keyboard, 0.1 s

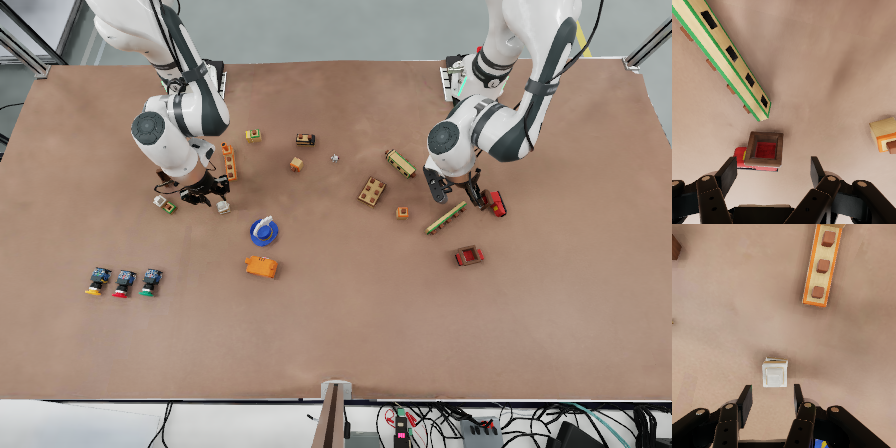R -391 854 384, 0 100 -1, 92 1 39, 46. L 401 849 411, 53 85 7, -21 5 98, 76. Camera 928, -2 94 33, 100 2 0

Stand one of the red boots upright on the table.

R> x1 L> d3 f1 s1 x1
